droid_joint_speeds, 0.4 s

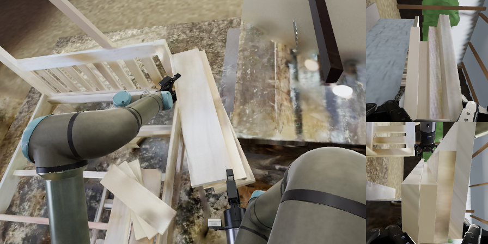R joints 146 -60 135 -76 150 -91, 330 5 71, 100 -8 1, -1 2 100, 74. L joints 82 -35 76 -42 136 -90, 811 126 75, 58 -81 2, -2 1 100, 74. Camera 13 11 861, 58 13 -80, -10 -97 -23

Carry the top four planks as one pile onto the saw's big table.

[-0.08, -0.07, 0.04, 0.05, -0.03, 0.04, 0.60, -0.07, 0.02, -0.11, 0.10, -0.03, 0.02, 0.61]
